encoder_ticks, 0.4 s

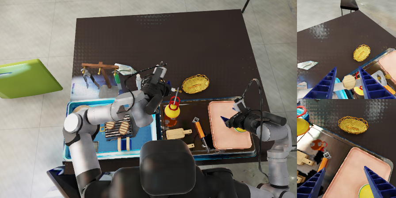R joints 11 -57 -35 -115 -86 74 -119, 360 -402 245, 61 35 -71, 50 -87 0, 80. L joints -88 39 -42 -111 49 86 36, 479 -69 438, 71 -43 -56, -51 -86 1, 47. Camera 6 25 1356, 38 -2 -92, -7 -100 -1
2178,1402,1647,739,1066,2892,694,80,1041,2489,1565,780,2603,3023,2452,47

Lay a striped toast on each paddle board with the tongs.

2178,1402,1647,739,1066,2892,694,80,1027,2493,1575,781,2621,3033,2456,50
